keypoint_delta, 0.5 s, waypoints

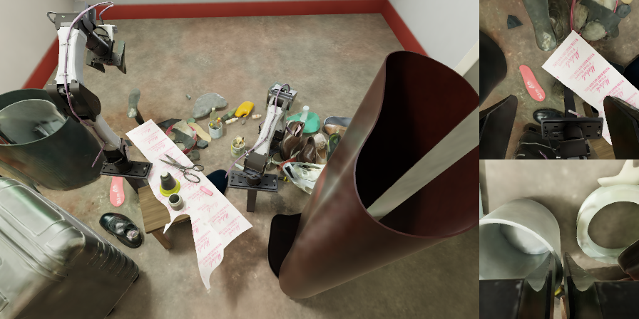R 169 1193 802, -18 95 24, 89 5 46, 8. L -507 650 858, 6 88 47, 99 -1 -12, 87. Camera 1264, 0 84 55, 100 0 0

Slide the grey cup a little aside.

R494499559509499510495498503 L500500500
